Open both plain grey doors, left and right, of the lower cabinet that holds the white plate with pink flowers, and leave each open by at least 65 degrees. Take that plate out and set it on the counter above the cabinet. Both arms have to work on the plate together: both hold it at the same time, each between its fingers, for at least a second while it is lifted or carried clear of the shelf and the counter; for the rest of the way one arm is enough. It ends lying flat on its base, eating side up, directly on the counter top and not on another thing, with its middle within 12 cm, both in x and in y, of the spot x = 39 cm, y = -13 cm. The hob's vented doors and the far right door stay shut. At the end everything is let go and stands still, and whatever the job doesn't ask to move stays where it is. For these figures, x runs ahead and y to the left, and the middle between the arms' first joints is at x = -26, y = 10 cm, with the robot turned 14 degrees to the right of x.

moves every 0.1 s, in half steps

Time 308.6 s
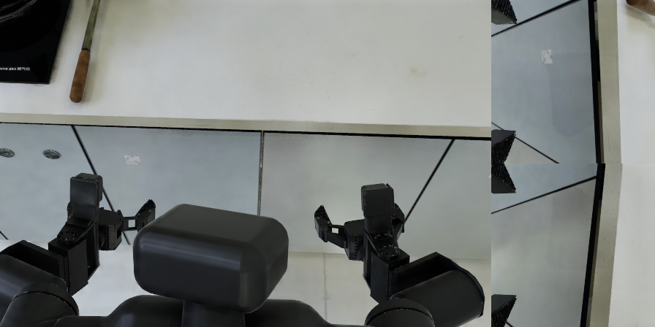C561 R555755373490558581599499513082e575745254 L445757377517558579598497481083e418746259

R495496515501510514500 L513496513499492488500
R491492527501518526500 L527490525499482474500
R490488535501522532500 L536484535501478466500
R492486537503522532500e441518532 L538486534501478468500e573516525
R492488537503522532500e454510523 L538486534501478468500e532506517
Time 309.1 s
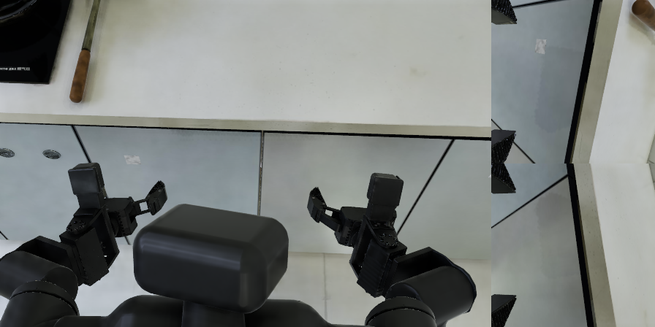C561 R551753379490554583598522498082e561750260 L451755383516555582597476497083e434750264

R500494536501524532500 L539488532499480466500
R492490537501524534500 L539490530499480466500
R494492535501524532500e504500502 L539488532499480468500e502500504
R487494533501520532500e506500499 L541492530499482468500e498500502
R485498532501520532500 L541494530499482468500
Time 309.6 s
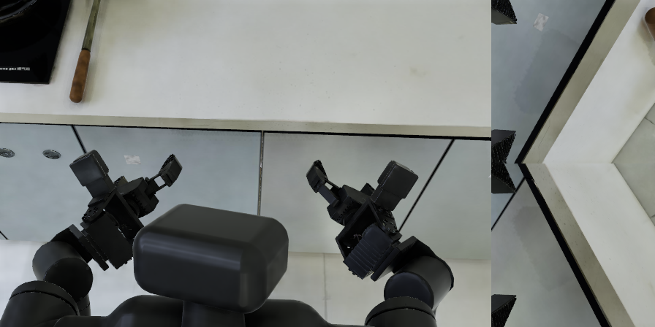C561 R550750388492550586585549479082e558751262 L459752391515551585585450515083e436751266

R485496532499522532500 L539492530499480468500
R483494532499520532500e501502506 L541488530499480468500e503502510
R483492534501520532500e507500507 L543488530499482468500e499502514
R483494534501520532500 L543490530499482470500
R481492534501520532500 L541490530499480468500
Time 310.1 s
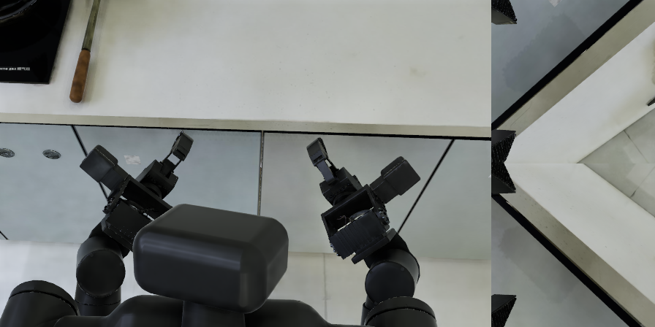C561 R547748396495547588562570465082e556751264 L467749399512548587563429530083e439751269

R483490534503520532500e500502516 L541488530501480468500e505504526
R481490534503520532500e506502518 L541490530501480470500e499504532
R481494532501520532500 L541490530499482470500
R479492534501520532500 L543488532499482470500
R481490534501520532500e499504532 L539486532499480468500e507504552
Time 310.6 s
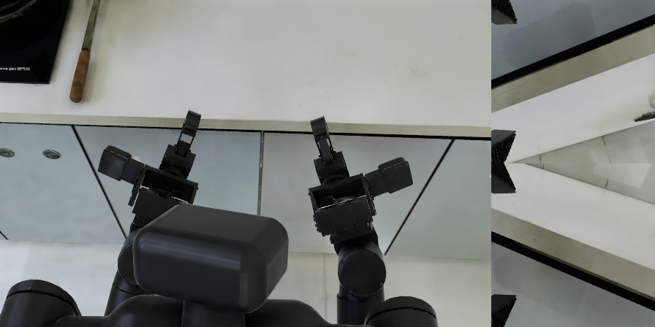C561 R544746405500545589531585458082e553752269 L476746407508545589534415540083e442752276

R483490532501518530500e505502534 L539488528499482472500e502502554
R485492526500514524500 L535490525502486478500
R486494522502512520500 L530492521500490482500
R491496513501508512500e516500518 L517494512499494488500e489500533
R493498511501506508500e522500518 L515494511501494490500e487498531
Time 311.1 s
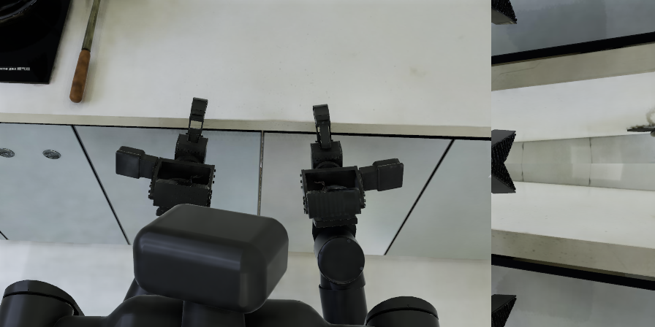C561 R542744410502544590510589456082e554752275 L481744412505544590514411543083e443752286

R493498511501506508500 L513496511501494492500
R491498511501506510500 L517496508499496492500
R493496513501506510500e514500521 L513494509501494490500e499498526
R495494513501506510500e529498525 L513496509501494490500e491496533
R493496511501504508500 L515496511499496492500
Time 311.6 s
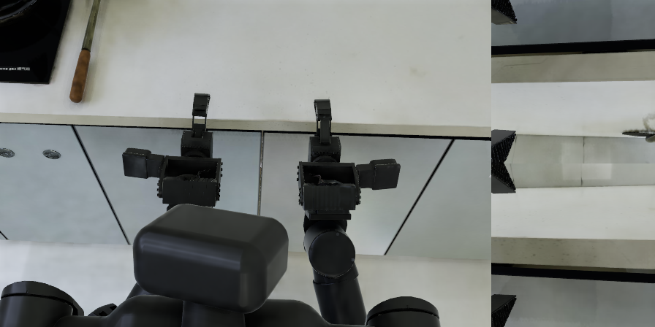C561 R542744412504544590501590456082e556752279 L484744415504544590504410543083e443752291

R493498507499502506500 L511496509499496494500
R496498504e513498513 L506498503e494498519
R498498502e517498510 Le486498516
hold
hold
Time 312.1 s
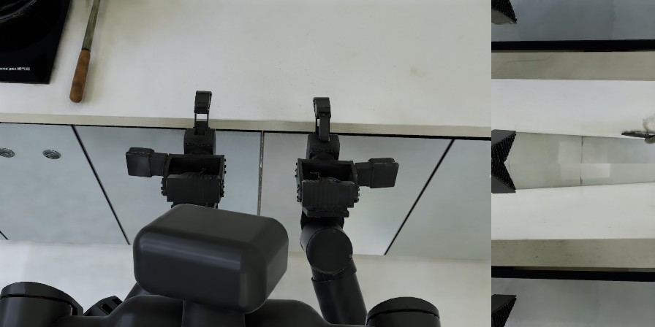C561 R541743413504544590498590456082e558752282 L485743415503543590502410543083e443751295

hold
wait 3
R500502520 L502502518
R502506538 L502504536
R504506544 L500504544e485490550
R504506542e533490545 L498504542e477488553
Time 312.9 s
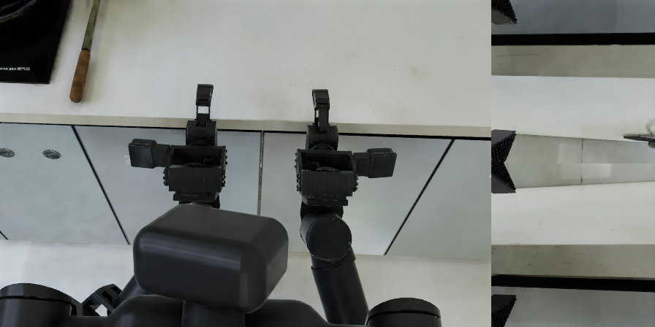C561 R541745420503545589498590455082e558751286 L485745421504544590501410544083e442750300

R503504530e544490540 L499500530
R502502520 L502498520
R495506509 L501506508e476492525
R498512502e531492509 L500508504e468492525
R500522500498500500500e539490512 L502518502498502500500
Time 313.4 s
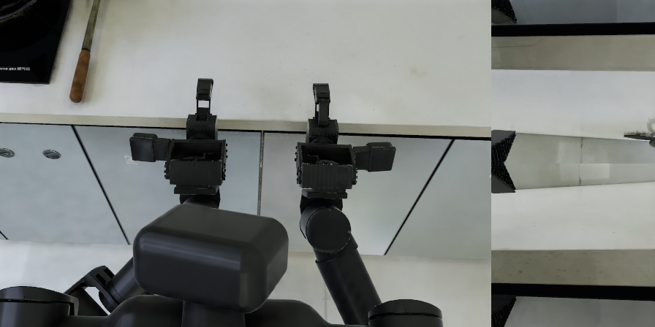C561 R541745423504543590498590457083e566749292 L485745424504543590501410543083e437748307

R498532500494500499500 L502528502494502501500
R498534498484500500500 L500532500484502502500e483488530
R498538498474498501500 L500536500474502503500e481480546
R497540490466496501500e529482543 L501536492466504501500
R496540480460494502500e535476549 L500538482460504502500
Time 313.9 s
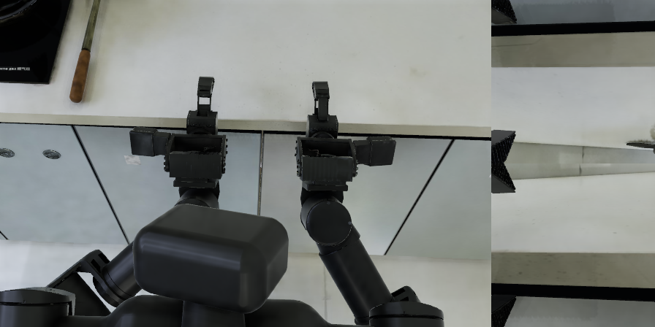C561 R541746423504548588499588452083e570748297 L486746425504550587503413550083e434746312

R496538462464492502500 L498536464464508502500
R500500500500500500500 L500500500500500500500
R500500500 L500500500500500500500
R501500512
R503498512
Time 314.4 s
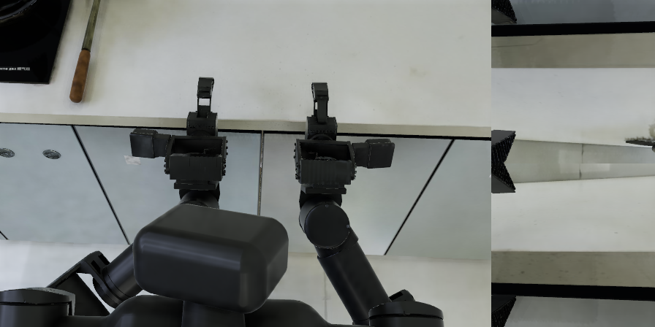C561 R541746423504548588498588453083e569748295 L486746424504547588502412547083e434746312

R503498508
R503498506
R504496504
R504496502
R504496502
R503496512
R505506510 L500510500
R505516508498500502500 L500520500498500498500
R505520506492500501500 L500526498490500499500
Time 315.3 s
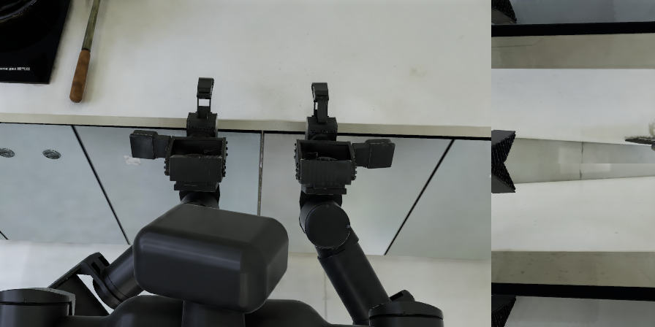C561 R541746423504548588498588452083e569748296 L485746424504547588502412547083e434746312

R505524506486500501500e523488526 L502530496484502500500e485486528
R504526502482498502500e527484531 L501532494478502500500e482480536
R504526498478498502500 L501532490474502501500
R505526489476498502500 L500530482474504501500
R504524481476498502500 L499530474472506501500
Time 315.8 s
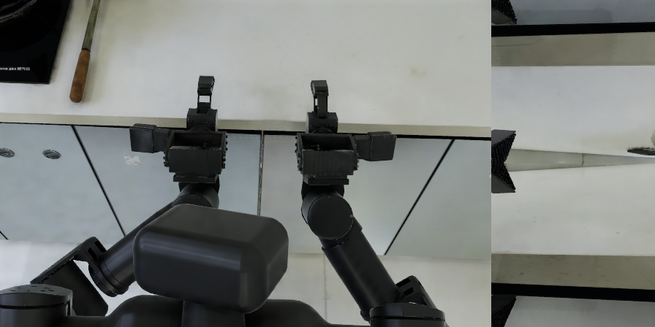C561 R541747423502555583499583445083e573746300 L486747424504554584503416554082e431743317

R503524466478494502500 L500530458474508501500
R503522451478492502500e537490492 L497528446474510501500e462492506
R506518445488492499500e544492475 L493526430476512500500e451494495
R505516451496492498500 L494524438488510501500
R500516460496494500500 L498522458496506502500
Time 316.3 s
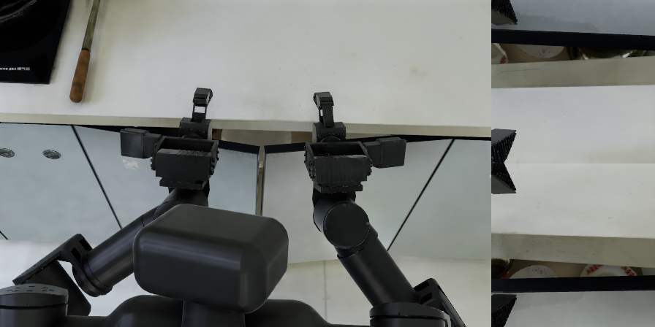C561 R542748413497562578502579438082e580744297 L485748414509562578507422562082e424742317

R501516466494496501500 L496522464494506503500
R501516470494496501500 L497522466494506501500
R499516472496494500500 L497522470494506501500
R500516476 L497522474494504501500
R500516480 L498522478494502503500
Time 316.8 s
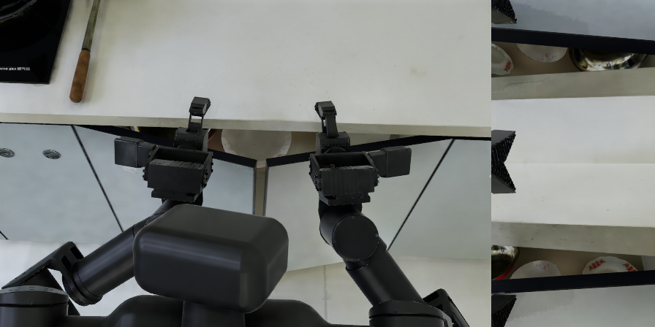C561 R542748408495562578504578438082e584744292 L484748409512562578509421561083e420743313

R500514482 L498520480494502503500
R500512480496496498500 L498518478494504501500
R500512480496496498500 L498516476494504501500
R500510484 L498516482494502501500
R499510490 L501516488
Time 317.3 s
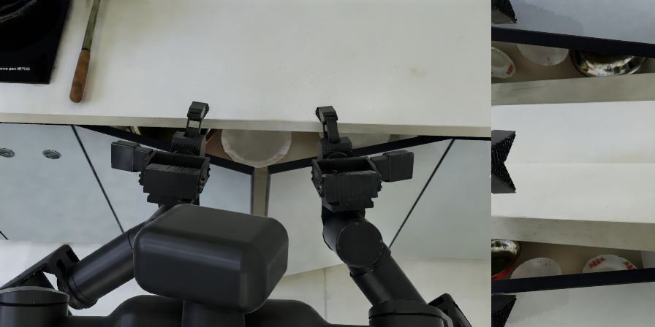C561 R542748406494562578506578438082e586743290 L483748407513563577510422562083e418743312

R499510492e508496499 L501516490
R499510494e508496501 L501516492
R498510496 L501516492
R498510496 L501516492
R498510496 L501516492
R498510496 L501516492
R498510496 L501516492
R498510496 L501516492
R498510496 L501516492
R498510496 L501516492
R498510496 L501516492
R498510496 L501516492
R497492494496496498500 L503496490496504504500
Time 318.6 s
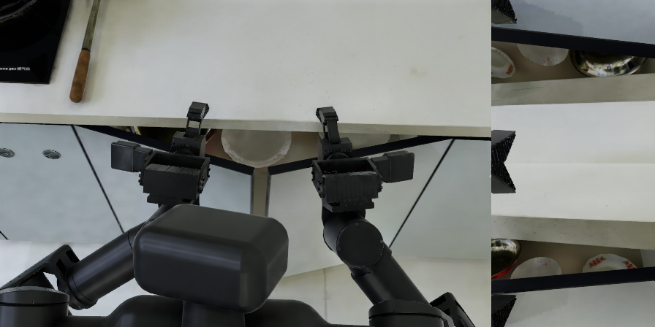C561 R542748405494563577506577437082e587742290 L483748406513563576511423562083e417742312

R495474494495492494500 L505478487495508509500
R505478469499488488500 L495480466499512512500
R517486446502486484500 L481488448503516514500
R513500450501490490500 L483506451501512512500
R510526481501490490500 L488534479499510512500e474504466
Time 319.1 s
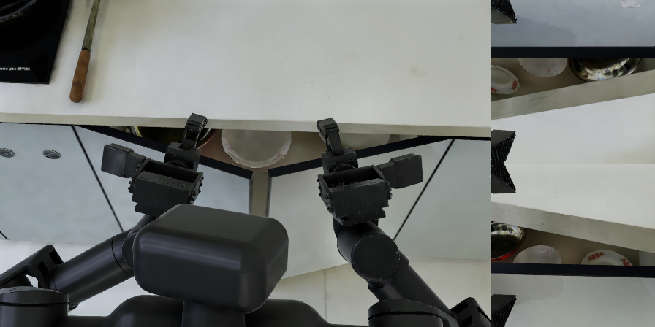C561 R544747397492565575519575437082e595738286 L481747398514565574525425561083e410740310

R512554499499488488500 L490558497499512514500e476504464
R516558498497490488500 L484562500497510512500
R521554506499490488500 L479560506497510512500
R526558513499488486500 L475562515499510512500
R527556513497492486500 L475558515499508512500
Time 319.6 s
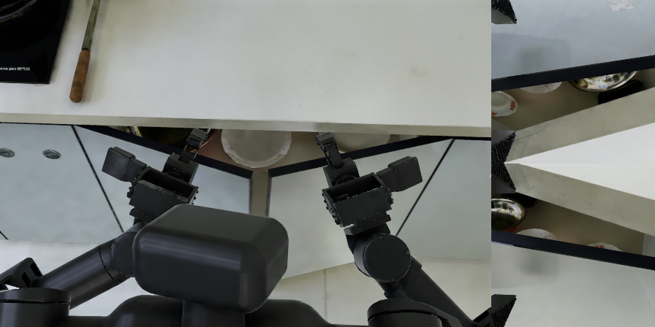C561 R548762398492568573534571438082e602734282 L477762399514567573539429559083e403739305

R536544494500490484500 L465546494500510516500
R542540476504486481500 L455540474504514518500
R534528476501492488500 L467530475501510512500
R531508471501492490500 L466514467501508512500
R544502459501492486500 L451508455501508514500
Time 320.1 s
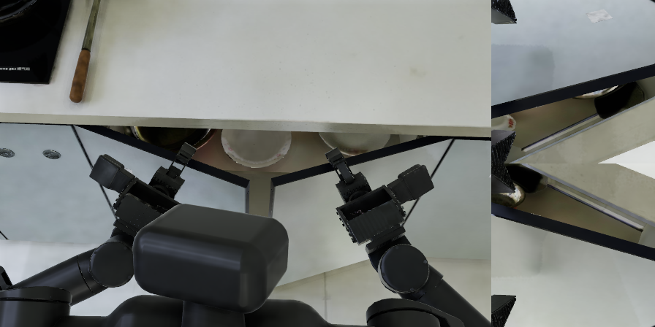C561 R556768393493567574548567444083e610725276 L468767395512566574552432552083e392733300

R546502461501494486500e536454460 L451506457501508514500e452470459
R546500463501494486500e535448464 L448506461500508516500e452464461
R552496462502490484500 L438500464502510516500
R553494466502490484500 L438498468504508516500
R555496470502492484500 L437498470504508518500
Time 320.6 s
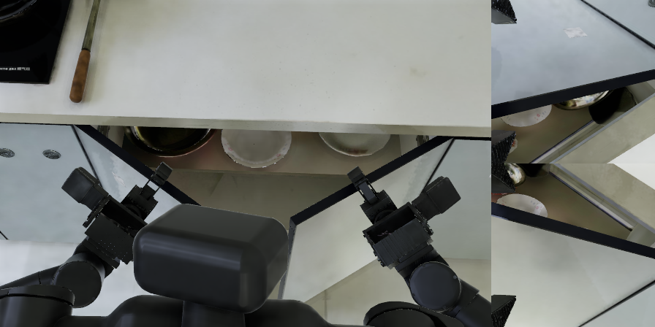C561 R569767384497566575560561448083e620708268 L454768386509566574564439546083e379720292

R559494472502490482500 L433496473504510518500
R560494474502490482500 L431496477502508518500
R560494478500490480500e506454457 L430496481502510520500
R564494477500488480500e491490431 L428494483502512520500
R569492483502490480500 L428494487502510520500
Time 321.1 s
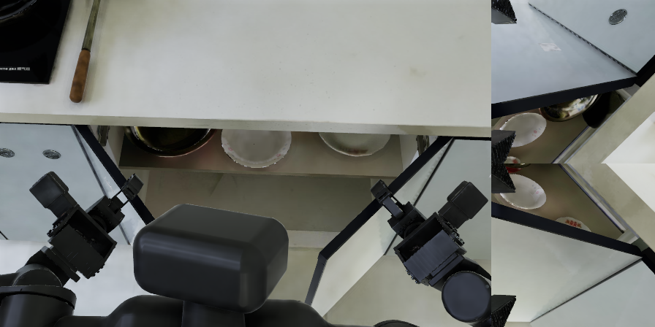C561 R583766379499565576575551457083e624694261 L437766382506565576577449537083e367697290

R577492486502492480500 L429494491500510520500
R577490490500490480500 L427494493500512522500
R570488493500492480500 L433492497502510520500
R572488499502492478500 L434494501500510520500
R571488503502488478500 L430494507500512522500
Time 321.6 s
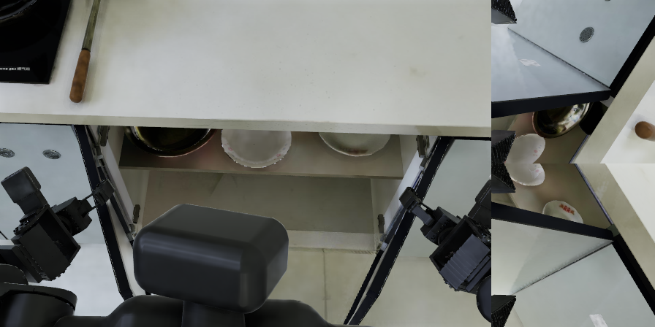C561 R598764377503565576586537465083e622692252 L422763381503564576588462528083e365674292

R561488504500492482500 L437494510500510520500
R567488509500492480500 L433496517500510520500e510436517
R570486515500488476500 L432494523500512524500e512440517
R550488513500494484500 L452496519500508518500
R547490507500496484500e500504498 L455496515500506516500
